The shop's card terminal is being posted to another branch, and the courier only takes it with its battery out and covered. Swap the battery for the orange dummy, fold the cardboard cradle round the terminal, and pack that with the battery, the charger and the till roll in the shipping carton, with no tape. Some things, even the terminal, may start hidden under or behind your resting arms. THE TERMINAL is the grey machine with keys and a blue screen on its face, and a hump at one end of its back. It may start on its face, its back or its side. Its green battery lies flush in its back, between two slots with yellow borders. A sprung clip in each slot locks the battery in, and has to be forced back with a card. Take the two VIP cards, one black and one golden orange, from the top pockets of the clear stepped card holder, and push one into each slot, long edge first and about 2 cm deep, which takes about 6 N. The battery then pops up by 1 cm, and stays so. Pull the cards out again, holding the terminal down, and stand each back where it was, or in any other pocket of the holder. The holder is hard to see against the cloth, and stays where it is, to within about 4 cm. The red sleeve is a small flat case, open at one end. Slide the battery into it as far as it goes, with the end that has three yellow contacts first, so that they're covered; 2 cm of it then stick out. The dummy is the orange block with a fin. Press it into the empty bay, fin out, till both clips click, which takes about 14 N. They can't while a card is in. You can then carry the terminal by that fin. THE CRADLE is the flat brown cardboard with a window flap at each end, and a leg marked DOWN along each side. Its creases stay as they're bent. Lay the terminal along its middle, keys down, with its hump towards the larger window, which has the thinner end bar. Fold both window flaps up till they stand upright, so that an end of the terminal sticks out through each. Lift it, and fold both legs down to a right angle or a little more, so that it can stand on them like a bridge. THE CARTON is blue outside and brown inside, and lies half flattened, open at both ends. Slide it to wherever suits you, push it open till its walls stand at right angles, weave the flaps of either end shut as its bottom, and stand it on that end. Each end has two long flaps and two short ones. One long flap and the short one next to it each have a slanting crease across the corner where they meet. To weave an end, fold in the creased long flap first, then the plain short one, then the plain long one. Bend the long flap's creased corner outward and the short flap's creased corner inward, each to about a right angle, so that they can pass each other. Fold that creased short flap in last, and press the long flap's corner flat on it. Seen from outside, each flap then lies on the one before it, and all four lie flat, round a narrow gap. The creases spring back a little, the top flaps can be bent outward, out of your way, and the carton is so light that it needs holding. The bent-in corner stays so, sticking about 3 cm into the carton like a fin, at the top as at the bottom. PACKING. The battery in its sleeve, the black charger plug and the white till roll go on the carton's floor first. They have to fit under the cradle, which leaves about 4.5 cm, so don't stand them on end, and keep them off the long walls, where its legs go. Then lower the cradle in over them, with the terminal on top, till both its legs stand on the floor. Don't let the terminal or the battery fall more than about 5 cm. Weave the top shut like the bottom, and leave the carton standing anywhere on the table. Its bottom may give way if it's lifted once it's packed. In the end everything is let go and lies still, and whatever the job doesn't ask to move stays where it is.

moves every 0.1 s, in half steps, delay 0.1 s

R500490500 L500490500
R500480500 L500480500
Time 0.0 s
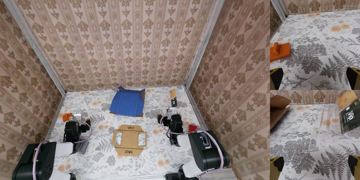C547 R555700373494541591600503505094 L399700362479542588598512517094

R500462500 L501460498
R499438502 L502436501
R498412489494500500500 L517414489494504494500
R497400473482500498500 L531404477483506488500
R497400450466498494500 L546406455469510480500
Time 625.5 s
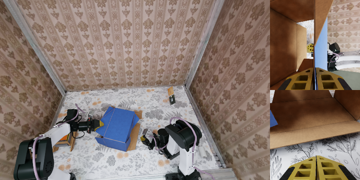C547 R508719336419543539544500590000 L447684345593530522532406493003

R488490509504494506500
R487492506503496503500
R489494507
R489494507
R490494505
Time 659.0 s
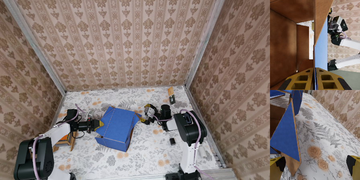C547 R511702378416529546537468587089 L447684345593530522532406493003

R462558469451480506500
R459552466457482506500
R456548469462482506500
R459544473464484504500
R469538479470488502500
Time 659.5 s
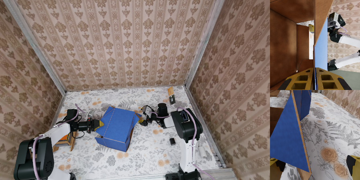C547 R506706376411532533530485594089 L447684345593530522532406493003

R471536479474490501500
R472536477474490501500
R470538477474490501500
R468536476476490502500
R473534480478492501500
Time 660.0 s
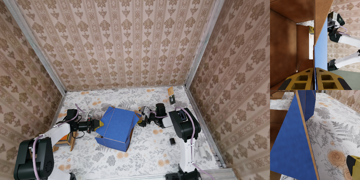C547 R503707375410532529528491596089 L447684345593530522532406493003

R478532484481492500500
R482528485483492500500
R482528485484492498500
R482528485484492498500
R482528485484492498500
R482528485485492499500
R482528485485492499500
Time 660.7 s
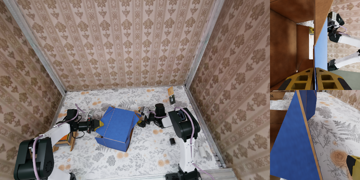C547 R502708374410532528528493596089 L447684345593530522532406493003

R484526486485492499500
R486522486487494500500
R488520487487494500500
R488520487487494500500
R488520487487494500500
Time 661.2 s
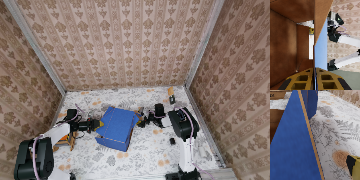C547 R501709374410533527527495596089 L447684345593530522532406493003

R488520487487494500500
R488520487487494500500
R488520487487494500500
R489518488489496500500
R494512492494496500500
R499506496
hold
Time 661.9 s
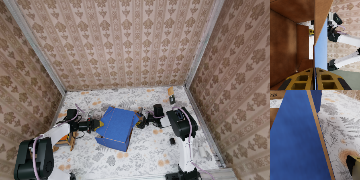C547 R500711372409534523524499597089 L447684345593530522532406493003

R500500489
R497502478
R503502467
R509500457
R520492461
R526476469510504501500
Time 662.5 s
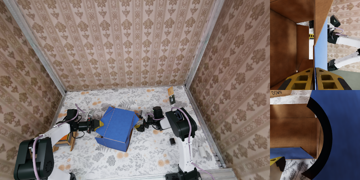C547 R499715366409537520523505597089 L447684345593530522532406493003

R526464473514504503500
R526460475516504503500
R520462473516502503500
R516466472516502503500
R511468470516502503500
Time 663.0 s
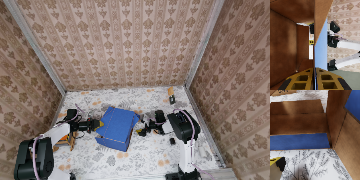C547 R502715358409537519523506597089 L447684345593530522532406493003

R507468469516504503500
R499470468514504503500
R492470469514504503500
R486472474514504503500
R482474479514506503500
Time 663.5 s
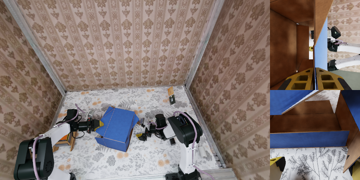C547 R502714351409536518522506597089 L447684345593530522532406493003

R478474484514508503500
R475474487515508501500
R474472495513510500500
R477472498512508502500
R479472499511506504500
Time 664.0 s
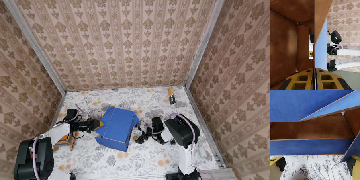C547 R496714346409537518522505597090 L447684345593530522532406493003

R488472504513506505500
R491474507514508503500
R488474509516506503500
R486474510516506503500
R486474510516506503500
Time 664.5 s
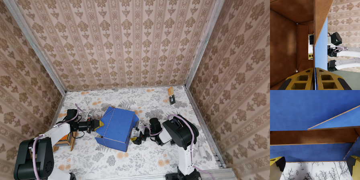C547 R492714344409537518522506597090 L447684345593530522532406493003

R489476513514506503500
R488476515513506505500
R491476514513506505500
R491476514513504505500
R492476512515504505500
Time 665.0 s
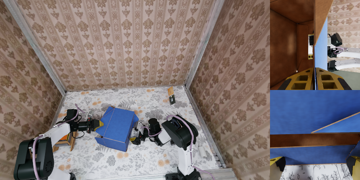C547 R491714344409537519523506597090 L447684345593530522532406493003

R492476512515504505500
R493476513516502503500
R493476513516502503500
R493476513516502503500
R493476513516502503500
R493476513516502503500
R493476513516502503500
R493476513515502505500
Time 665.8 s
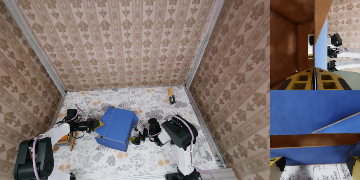C547 R491714344409537520524506597090 L447684345593530522532406493003

R494476511513502505500
R496476511513502505500
R497478509513500505500
R497478509513500505500
R497478509513500505500
R497478509513500505500
R497476509513500505500
R497476509513500505500
R497478509511500504500
R497478509511500504500
R509476505511500504460
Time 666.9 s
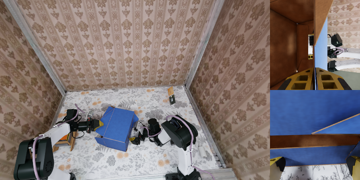C547 R491714345410538521524505597090 L447684345593530522532406493003

R523476502511500504460
R537476496509500503460
R553482489505500504460
R568464477499504496460
R579446464493506489478
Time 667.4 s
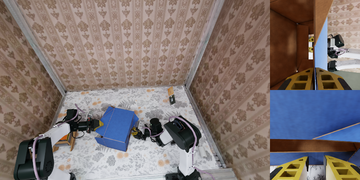C547 R494709345409534523524498597013 L447684345593530522532406493003

R569420467485510476500
R559420477474516465500
R539452503461522454500
R525482530454530445500
R518530532450528448500
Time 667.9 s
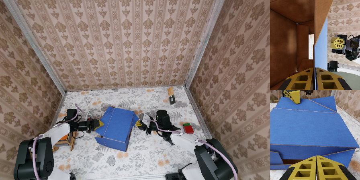C547 R499680347412537532530489595000 L447684345593530522532406493003

R519558517455522454500
R524578511458520462500
R524570509466516469500
R519548511475514476500
R518534510481512481500
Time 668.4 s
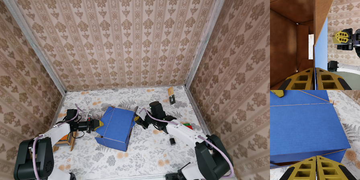C547 R497681352423555532536496593000 L447684345593530522532406493003

R513532511483510483500
R514536509484510486500
R511538512484510486500
R514538509484510486500
R514534507485510488500
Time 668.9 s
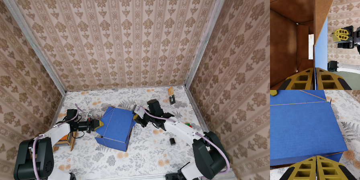C547 R496681355426558532537496593000 L447684345593530522532406493003

R518532502485508488500
R519532500484508490500
R519530500484508490500
R519530500486508491500
R519530500486508491500
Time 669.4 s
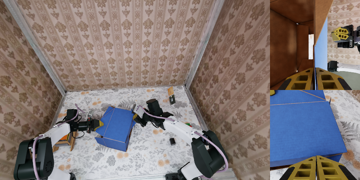C547 R496681356426559533537496593000 L447684345593530522532406493003

R519530500486508491500
R519532500486508491500
R519532500486508491500
R517528500486508491500
R517524500488508492500
R515522499487506493500
R515520499489506494500
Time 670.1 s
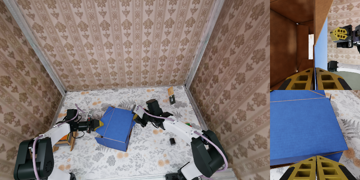C547 R496682355428561532538496592000 L447684345593530522532406493003

R515520501489506494500
R515520501489506494500
R515520501489506494500
R515520501489506494500
R515520501489506494500
R513516500491506495500
R509510499492504497500
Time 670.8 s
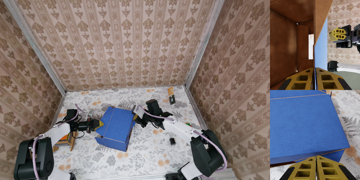C547 R497684355429563531539498592000 L447684345593530522532406493003

R506504502
R505502504
R505502504
R506502502
R506502502
R505502504
R505502504
R506502502
R506500502
R506500502
R505500504
R508508507
R512516508
R515522512
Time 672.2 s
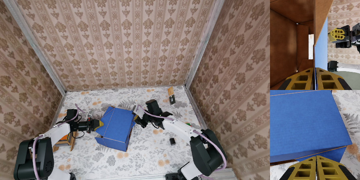C547 R497685355430565530539500592000 L447684345593530522532406493003

R517526512
R517528512
R516530510
R513534507503496503500
R509536503503494503500
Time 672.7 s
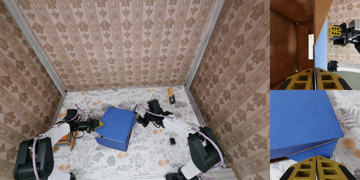C547 R500689358432566532543501590000 L447684345593530522532406493003

R505534504505494504500
R502532507505492504500
R497530508504492506500
R493530508502492505500
R489528507502494505500
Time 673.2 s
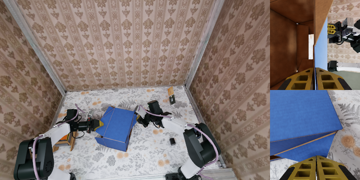C547 R501695360433567532543500590000 L447684345593530522532406493003

R485524507504494506500
R488514504504494506500
R485508505504494506500
R485506505504494506500
R481506506504494506500
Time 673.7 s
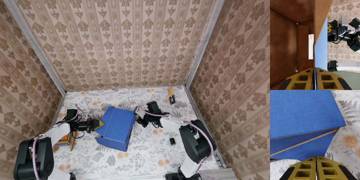C547 R500699362433567531543501590000 L447684345593530522532406493003

R476504506506494506500
R473498510506494506500
R471496509506494506500
R474494508506496506500
R479492505506496506500
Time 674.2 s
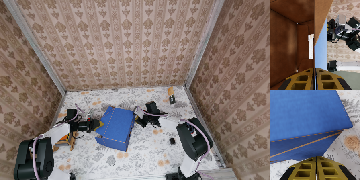C547 R499701363433567531542501591000 L447684345593530522532406493003

R483490505506496506500
R484490503506496506500
R484490503506496506500
R484490503506496506500
R484490503506496506500
R484490503506496506500
R484490503506496506500
R489492502504496506500
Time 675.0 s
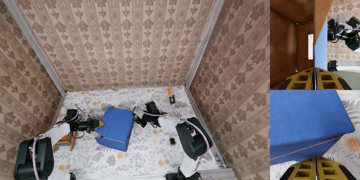C547 R498701363432567531542501591000 L447684345593530522532406493003

R491492501502498505500
R494494500
R494494500
R494494500
R494494500
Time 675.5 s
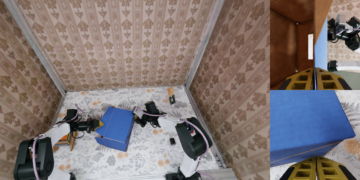C547 R497701364432566531542500591000 L447684345593530522532406493003

R494496500
R496496499
R497498497
R497498497
R497498497
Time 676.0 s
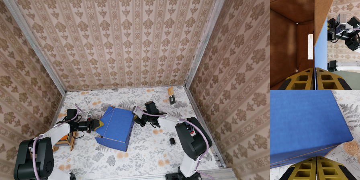C547 R497700364431565532542500591000 L447684345593530522532406493003

R497498497
R497498497
R497498497
R497498497
R497498497
R497498497
R513496492
R527494489
R541492485
R554492481
R572480466502502494500
R581470450501504492500
R587468435498504489500
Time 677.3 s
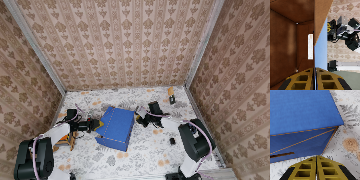C547 R501698362428562531540501591000 L447684345593530522532406493003

R572484441494504487500
R575498433488504485500
R578506424485506484500
R590502415483506483500
R572502430486506485500
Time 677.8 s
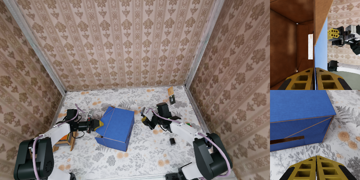C547 R511689354429561535542497591000 L447684345593530522532406493003

R570504429486504485500
R573512420482504485500
R585508409480506484500
R568510422482504485500
R563510418480504484500
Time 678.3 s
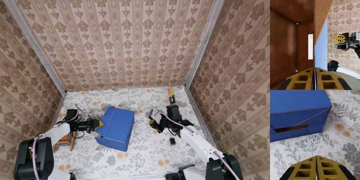C547 R522681346431562538544495589000 L447684345593530522532406493003

R567516413478504486500
R574508412478506486500
R560508420481502487500
R548510424481500489500
R542508430481500489500
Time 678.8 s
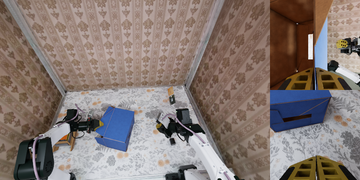C547 R531678338434565538547496588000 L447684345593530522532406493003

R542502436484500490500
R535496443488500492500
R530498447487500493500
R524500449487500493500
R524500451487500493500
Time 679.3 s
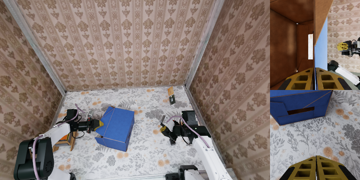C547 R537677332436567536547497588000 L447684345593530522532406493003

R523500453487500493500
R523498453489500494500
R521500454489500494500
R515502457489500496500
R510504461489500496500
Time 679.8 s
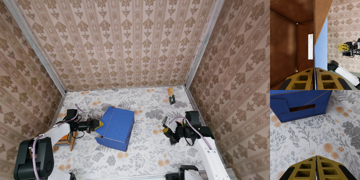C547 R539676330437568536547497588000 L447684345593530522532406493003

R508506465489502496500
R510504467489502496500
R510504467489502496500
R510506467489502496500
R509506469489502496500
R509506469489502496500
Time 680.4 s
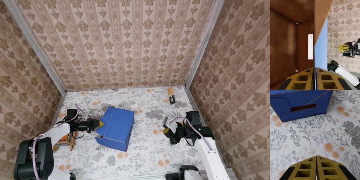C547 R540675329437568536547497588000 L447684345593530522532406493003

R509506469489502496500
R509506469489502496500
R509506469489502496500
R508506471491502497500
R507508475491502497500
R505510480491502497500
R503510484491502497500
R505510487491502497500
